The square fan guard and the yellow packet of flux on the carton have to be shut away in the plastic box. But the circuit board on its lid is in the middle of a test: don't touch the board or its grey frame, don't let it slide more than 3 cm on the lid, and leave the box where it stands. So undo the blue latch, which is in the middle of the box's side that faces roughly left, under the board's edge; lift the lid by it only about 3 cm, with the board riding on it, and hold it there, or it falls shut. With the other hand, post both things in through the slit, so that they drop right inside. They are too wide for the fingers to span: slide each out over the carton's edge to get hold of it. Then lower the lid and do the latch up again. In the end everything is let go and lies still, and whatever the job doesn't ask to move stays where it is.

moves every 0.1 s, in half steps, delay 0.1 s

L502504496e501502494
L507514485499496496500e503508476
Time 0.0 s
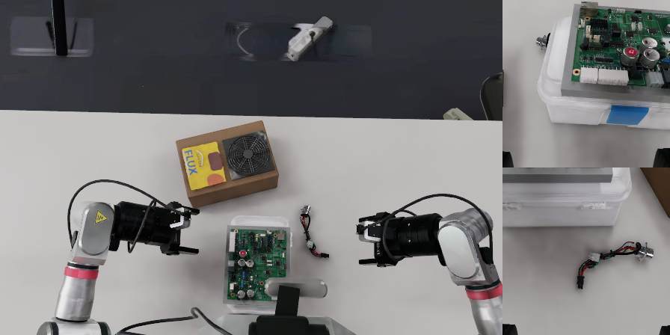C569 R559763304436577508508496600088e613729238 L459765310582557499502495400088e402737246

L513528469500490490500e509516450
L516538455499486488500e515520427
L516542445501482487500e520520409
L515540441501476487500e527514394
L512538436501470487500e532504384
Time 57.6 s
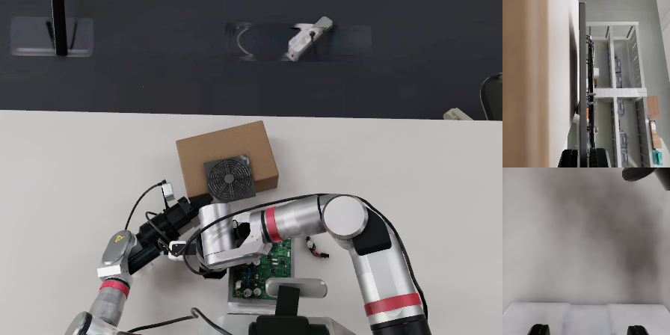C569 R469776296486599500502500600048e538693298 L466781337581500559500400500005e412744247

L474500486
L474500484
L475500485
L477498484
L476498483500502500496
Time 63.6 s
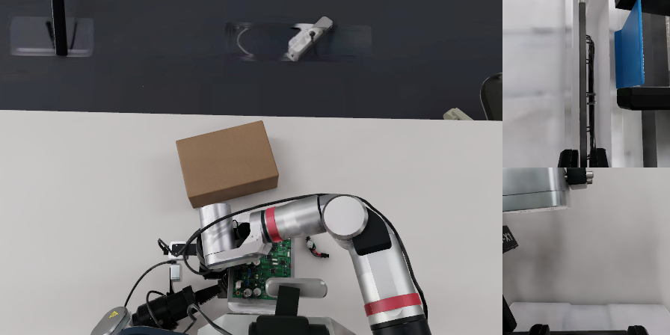C569 R469776296486599500502500600048e538693298 L473781277591501541501400500005e403733211

L517498500
L510498500
L504498502
L501502502502500499514
L501506502502500499507
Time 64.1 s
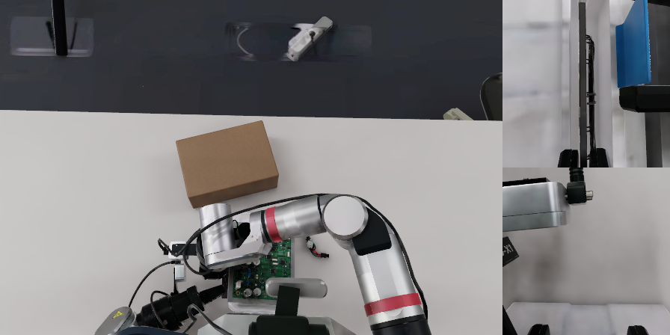C569 R469776296486599500502500600048e538693298 L476781277591501541501400500006e404733211

L501508502
L503506501
hold
L500502500
L500502500500502500506
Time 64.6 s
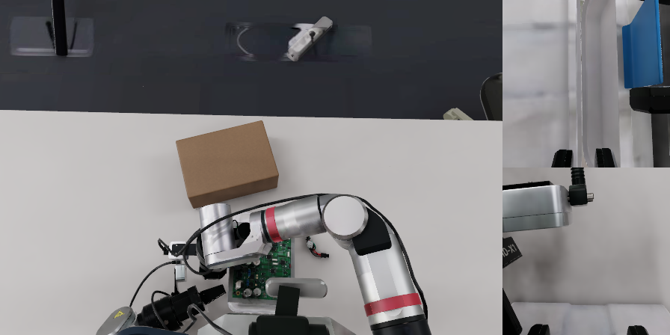C569 R469776296486599500502500600048e538693298 L476783278591500541500400500012e405734211

L500502500500500500506
hold
hold
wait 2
L488500501
L478500500
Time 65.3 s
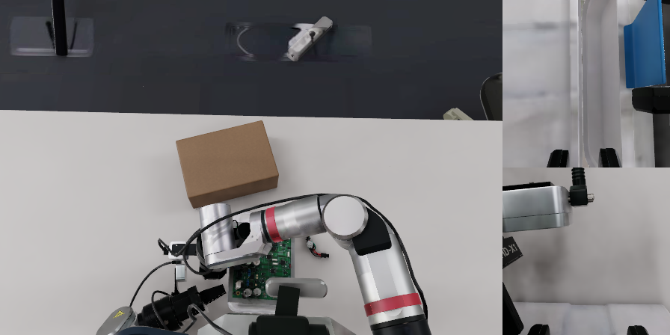C569 R469776296486599500502500600048e538693298 L476783278591500541500400500017e405734212

L476500500
L478500500
L479502502
L487502502
L488500501
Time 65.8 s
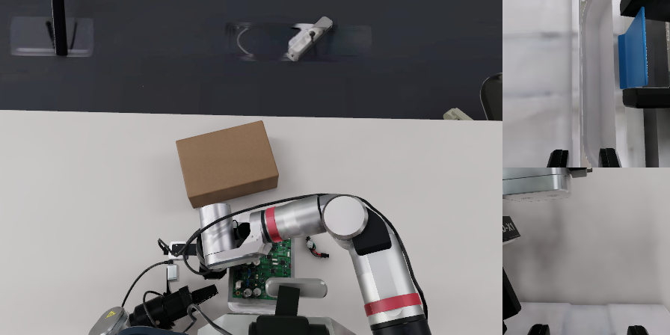C569 R469776296486599500502500600048e538693298 L471783278591500541500400500017e403733212

L487498499
L484500499
L486502497
L487502499
L488500501
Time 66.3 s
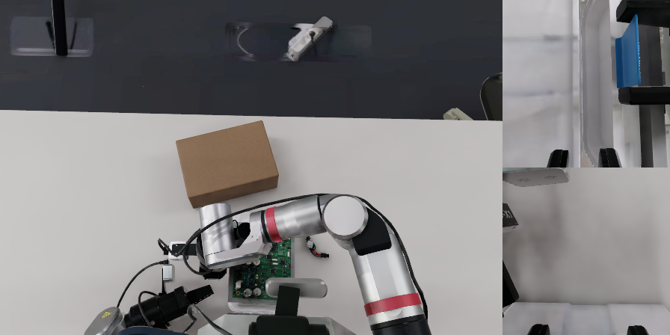C569 R469776296486599500502500600048e538693298 L468783277591500541500400500017e402733212

L488500501
L490500500
L492500498
L492500498
L490500500
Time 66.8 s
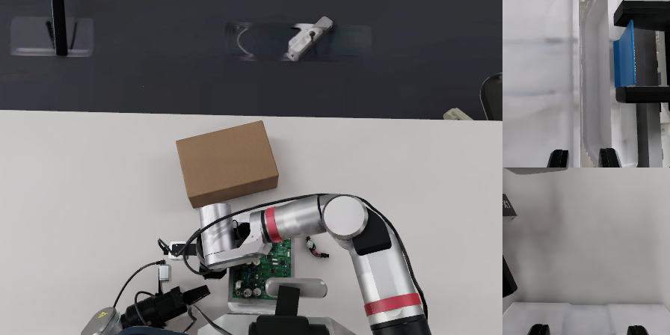C569 R469776296486599500502500600048e538693298 L466783277591500541500400500017e402732212

L493500500
L490494500
L486486497
L491490497
L496498498
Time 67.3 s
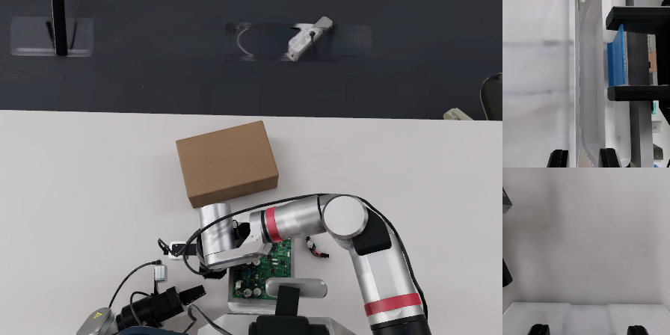C569 R469776296486599500502500600048e538693298 L463781277591500541500400500017e401731212

hold
hold
R497508499499500496490
R497518499500500490490
R496524498500500486490
R496526498500500486490
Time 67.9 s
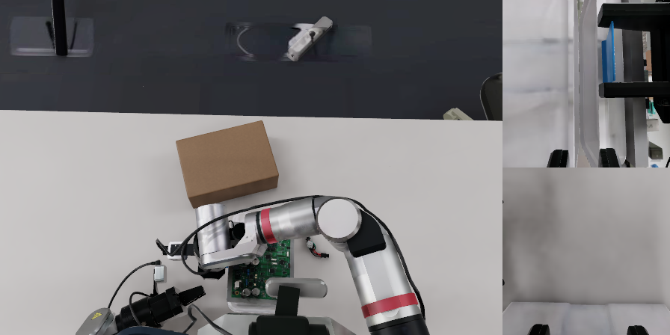C569 R468778296491600500503500600048e535695296 L463781277591500541500400500017e401730212

R498526497498500487490
R499526498498500487490
R499522498499500488490
R499518496499500491490
R499512496500500493490
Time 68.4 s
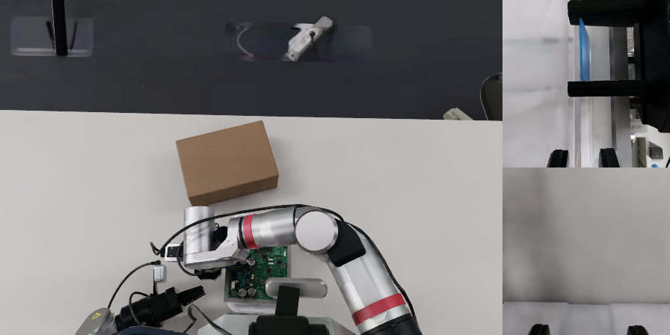C569 R468784297502600500503500600048e526698292 L463781277591500541500400500017e400730212

R501510497
R501508497499500498514
R499506496
R499502496499500498511
R499500496
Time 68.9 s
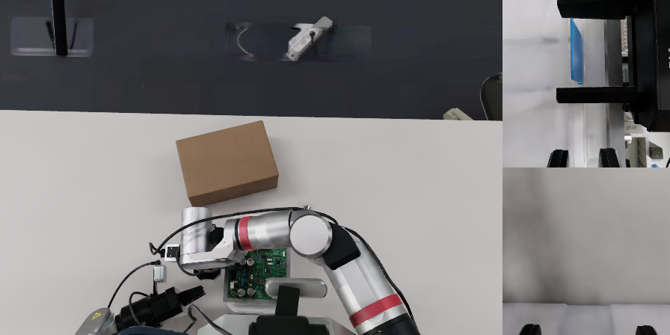C569 R468786297504600500503500600059e524699291 L463781277591500541500400500017e400730212

R498490494
R498480494
R495448496
R492422496
R491412497
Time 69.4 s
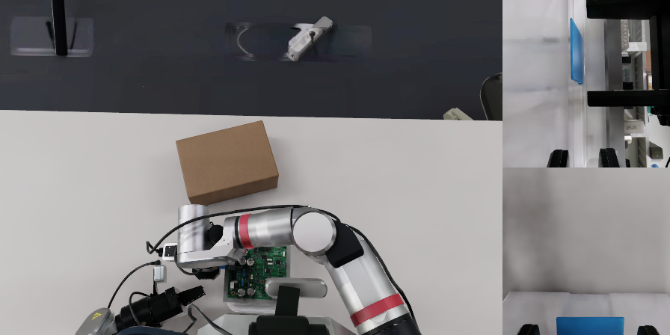C569 R468778296505600500503500600060e525696292 L463781277591500541500400500017e400730212

R491414497
R491414497e496436498
R489414495e494434495
R494450499
R498488497
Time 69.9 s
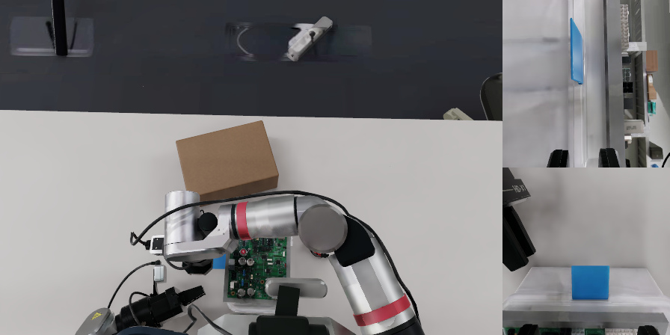C569 R465756296505600500503500600060e525682292 L463781277591500541500400500017e400730212

R502502496
R502502496
R501502497
R501502497
R501502497
hold
L502496511500504500483
L504492519500508500483
L503490522500510500494
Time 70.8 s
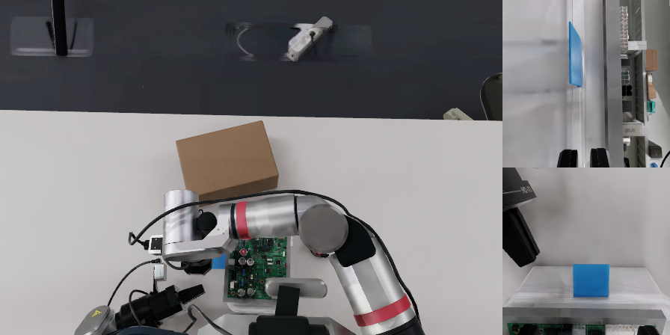C569 R465756296505600500503500600060e525681292 L463781278592500539500400500003e400731213

L505492521500510500500
L505494521500512500500
L505492521500512500500
L506492523502512499500
L505494521502512499500
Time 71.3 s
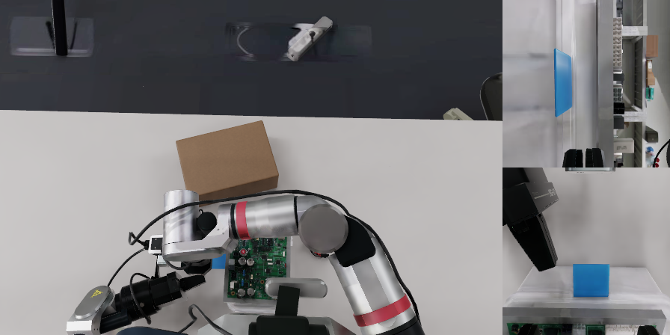C569 R465756296505600500503500600060e525681292 L464778284595500530500400500000e398731222

L506496523501512502500
L506496523501514502500
L507494522500516500500
L507496522500516500500
L509498520500518500500
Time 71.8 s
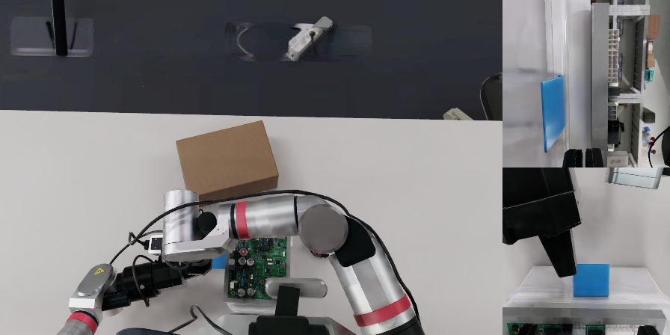C569 R465756296505600500503500600060e525681292 L465777290598500518500400500000e397733233

L510500522500520500500
L514504520501524502500
L517508518503526501500
L512516511502516499500
L508524504e514504531
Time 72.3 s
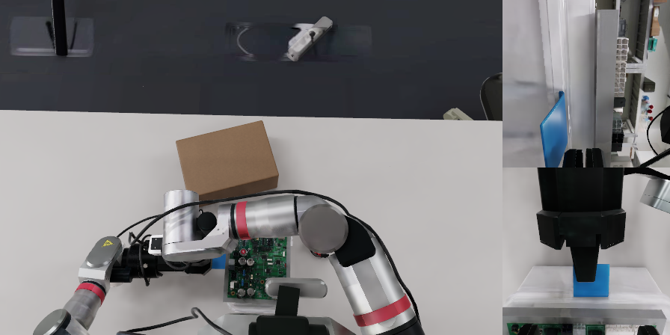C569 R465756296505600500503500600060e525681292 L467778295600500498500400500000e401735247

L508528497e510504522
L509528499
L513524498
L518524498
L522520497
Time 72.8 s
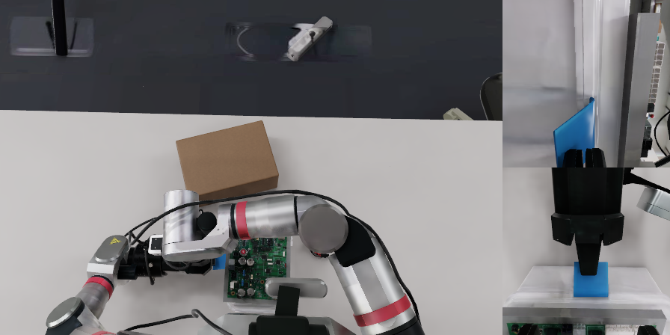C569 R465756296505600500503500600061e525681292 L469785295600500497500400500000e405738253

L525518497
L526516499
L528512498e508502512
L523508499e502498511
L517504496
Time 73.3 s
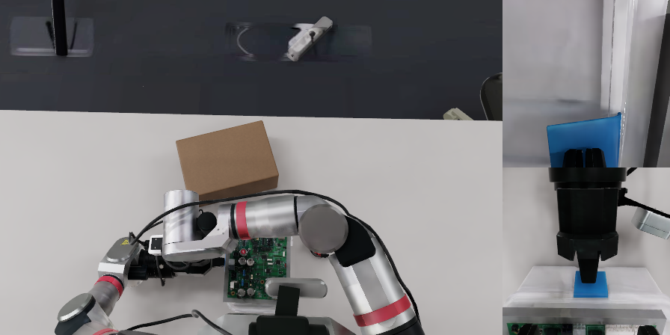C569 R465756296505600500503500600061e525681292 L475788295600500497500400500000e409740254

L513502498
L511502498
L508502497
L508502497
L498500497
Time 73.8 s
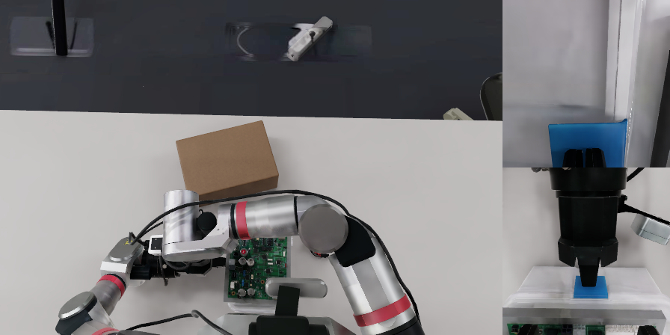C569 R465756296505600500503500600061e525681292 L477789295600500497500400500000e409740255

L491498497
L480496499500500500535
L474496498500500500535
L474496498500500500525e485486506
L479496498500500500507e484484509
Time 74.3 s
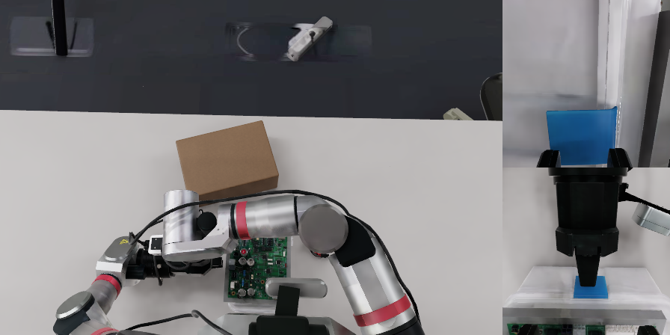C569 R465756296505600500503500600061e525681292 L473788295600500497500400500031e407738255

L475484493
L472470490
L473462489
L479458488
L489476491
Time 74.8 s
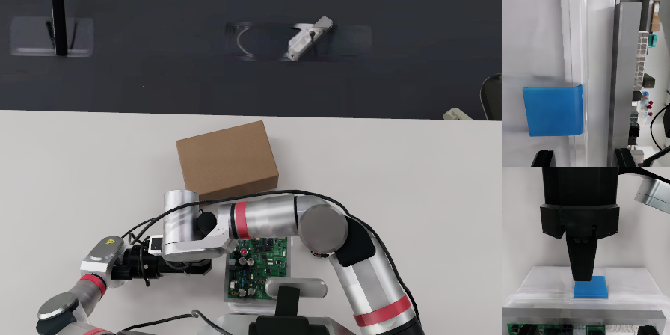C569 R465756296505600500503500600061e525681292 L466781293600500497500400500034e400733254

L498496497
hold
hold
hold
hold
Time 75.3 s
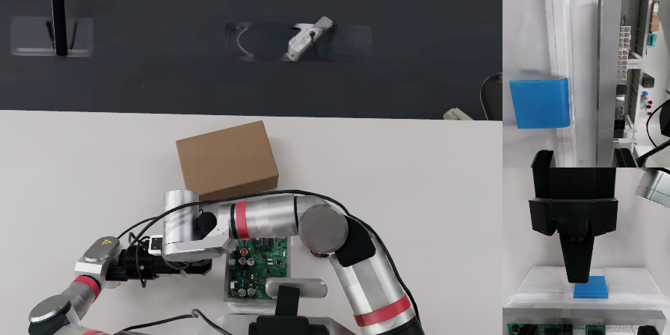C569 R465756296505600500503500600061e525681292 L465779292600500497500400500034e398730252

hold
hold
hold
hold
hold
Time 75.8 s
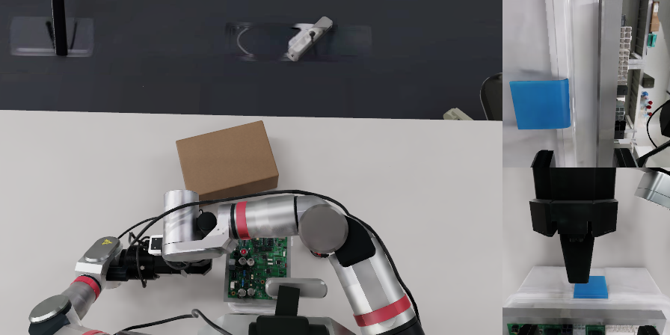C569 R465756296505600500503500600061e525681292 L465779292600500497500400500034e398730252

hold
hold
hold
hold
hold
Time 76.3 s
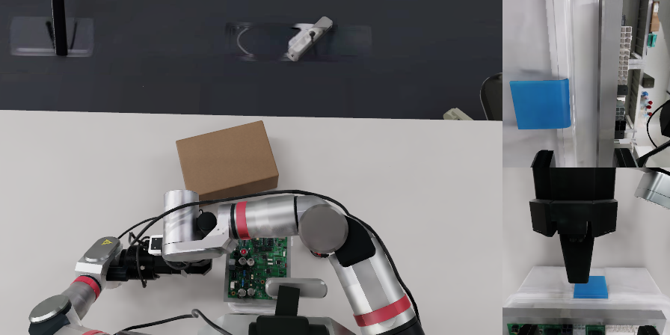C569 R465756296505600500503500600061e525681292 L465779292600500497500400500034e398730252

done
